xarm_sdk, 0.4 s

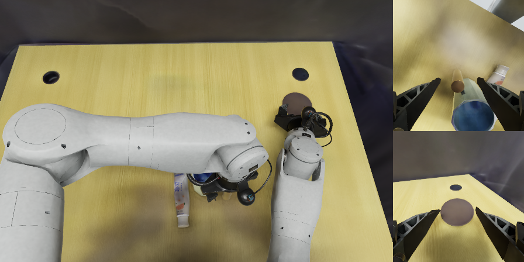R 558 -331 49, 84 -29 -45, -33 -94 0, 82. L 289 -80 88, -7 -3 -100, -43 90 0, 82. Camera 107 7 818, 44 -1 -90, -2 -100 0
right.set_servo_cartesian([557.7, -331.1, 49.0, 179.9, -63.2, -19.1])
right.set_gripper_position(850)
left.set_servo_cartesian([289.1, -80.2, 87.6, 179.9, -4.3, -154.5])
left.set_gripper_position(850)

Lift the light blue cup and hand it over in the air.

right.set_servo_cartesian([557.8, -331.2, 49.2, 180.0, -63.3, -19.2])
left.set_servo_cartesian([288.9, -80.4, 87.4, 180.0, -4.3, -154.5])
left.set_gripper_position(283)
